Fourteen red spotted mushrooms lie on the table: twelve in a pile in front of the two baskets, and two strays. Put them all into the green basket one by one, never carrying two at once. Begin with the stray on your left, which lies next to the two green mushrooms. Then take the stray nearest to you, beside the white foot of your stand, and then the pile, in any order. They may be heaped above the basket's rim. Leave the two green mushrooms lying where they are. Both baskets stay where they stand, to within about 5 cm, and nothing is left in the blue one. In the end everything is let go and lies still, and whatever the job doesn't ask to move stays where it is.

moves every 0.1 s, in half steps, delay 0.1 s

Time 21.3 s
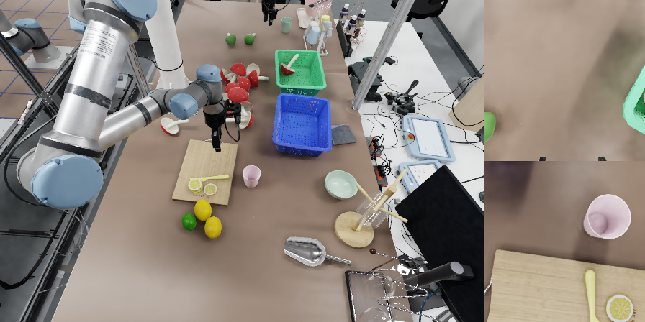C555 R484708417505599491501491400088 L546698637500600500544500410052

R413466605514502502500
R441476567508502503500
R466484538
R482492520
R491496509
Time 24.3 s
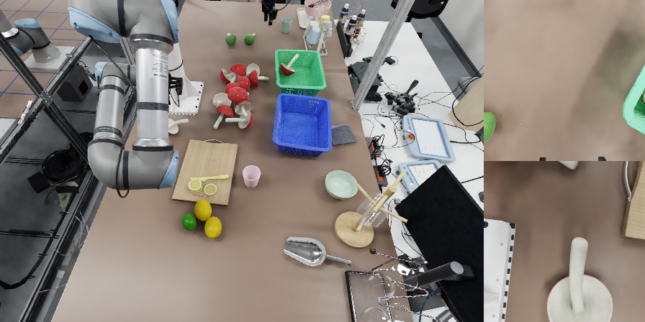C555 R420725476500600500504500400088 L546698637500600500544500410052

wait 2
R512498501500500500464
R524498499500500498464
R536500500500500498464
R534500500
R538506502500500500478
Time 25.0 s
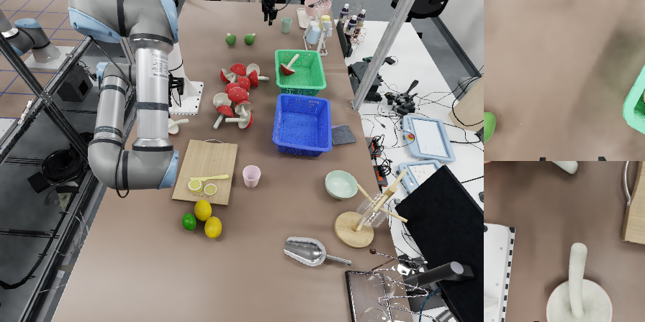C555 R423725476500600500504500400066 L546698637500600500544500410052

R538510502500500500494
R540514501
R534512500
R526522501
R518530500
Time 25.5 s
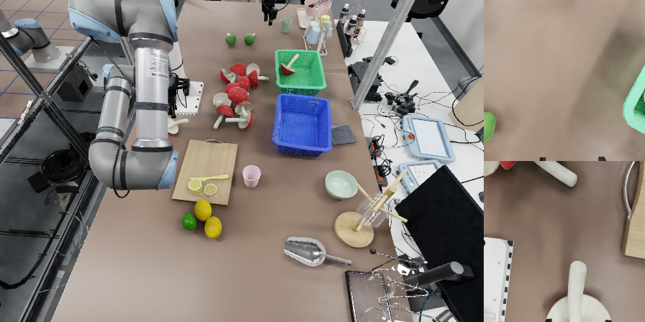C555 R428727476500600500504500400052 L546698637500600500544500410052

R512538501
R508536501
R504538502
R502540502
R500544502
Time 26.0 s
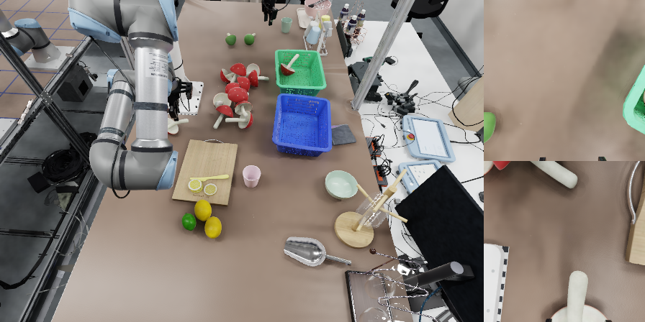C555 R430732476500600500504500400052 L546698637500600500544500410052

R500538502
R500540502
R500542502
R500544500
R500540500
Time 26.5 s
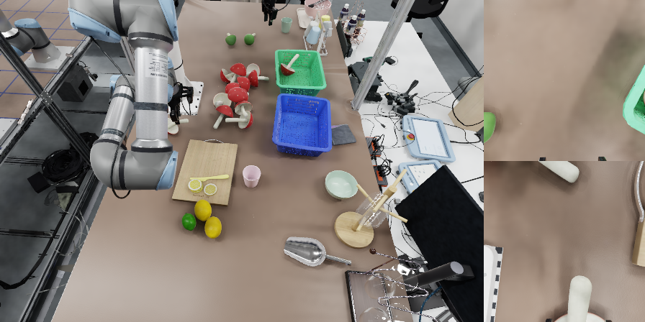C555 R430738476500600500504500400052 L546698637500600500544500410052

R500536500
R500534502
R500526502500502500460
R500518502500502500460
R500510502500502500460
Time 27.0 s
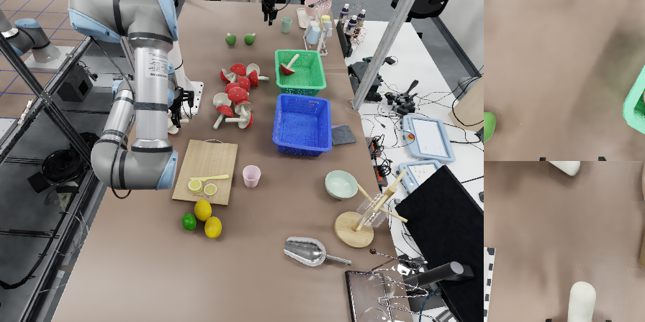C555 R430743476500600500504500400052 L546698637500600500544500410052

R500506500
R500504500500502500462
R500502500500500500478
R500494500500500500481
R500486500500500500481
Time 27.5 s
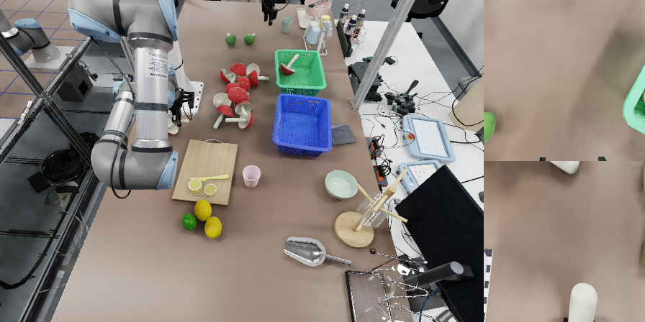C555 R430745476500600500503500400020 L546698637500600500544500410052

R500474500500500500481
R500464502
R500456502
R500452500
R504452502
R508452503
